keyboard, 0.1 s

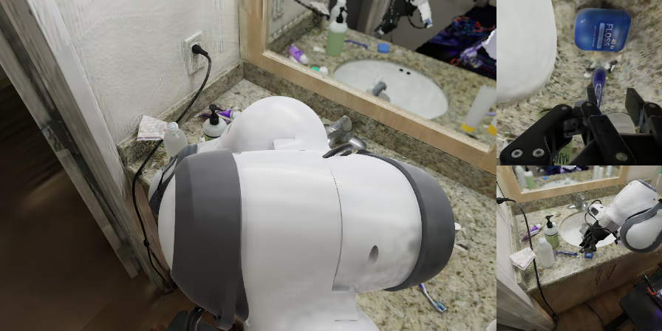R -94 746 566, -23 87 44, -89 -1 -45, 36. Camera 813, 0 76 65, 100 1 0

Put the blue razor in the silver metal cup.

> s1
